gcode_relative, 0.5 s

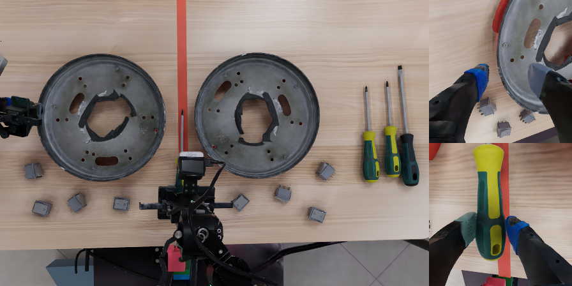R 205 0 44, 21 16 -96, -5 -98 -18, 30. L 365 261 114, 20 -27 -94, -20 -95 23, 39. Camera 296 -39 808, 0 -4 -100, -2 -100 4

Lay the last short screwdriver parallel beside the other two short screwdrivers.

T1 G91 G1 X10.2 Y-59.7 Z53.6 A0.1 B0.0 C0.5 S0.0
T2 G91 G1 X0.0 Y0.0 Z0.0 A0.0 B0.0 C0.0 S37.6
